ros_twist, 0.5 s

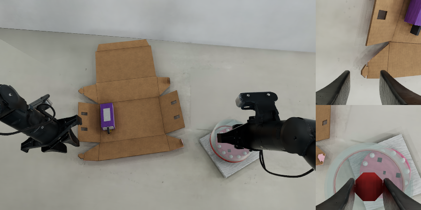R 298 -191 134, 38 24 -89, 22 -96 -16, 30. L 259 237 72, 0 -38 -93, 39 -85 35, 31. Camera 21 -21 713, 51 5 -86, 9 -100 0

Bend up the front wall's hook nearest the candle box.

right_twist: {linear: {x: 0.010, y: -0.015, z: -0.027}, angular: {x: -0.15, y: -0.11, z: 0.07}}
right_gripper: {position: 0.019}
left_twist: {linear: {x: 0.001, y: 0.000, z: 0.002}, angular: {x: -0.01, y: 0.00, z: -0.01}}
left_gripper: {position: 0.032}
